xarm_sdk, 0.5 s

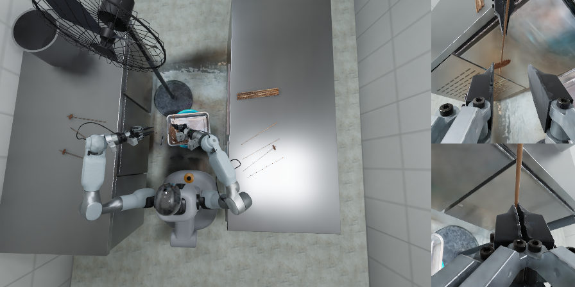R 480 25 940, 42 82 -40, 69 0 73, 2. L 438 134 984, 37 -84 -41, -70 3 -71, 27. Camera 238 -254 2109, 11 1 -99, 3 -100 0
right.set_servo_cartesian([479.7, 24.9, 939.8, 118.6, -34.0, 136.0])
right.set_gripper_position(15)
left.set_servo_cartesian([438.3, 133.9, 983.6, -119.7, -35.2, -138.0])
left.set_gripper_position(246)

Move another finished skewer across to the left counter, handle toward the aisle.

right.set_servo_cartesian([479.8, 25.0, 939.2, 118.6, -34.1, 135.8])
right.set_gripper_position(0)
left.set_servo_cartesian([425.9, 92.9, 991.4, -114.4, -38.0, -144.1])
left.set_gripper_position(249)
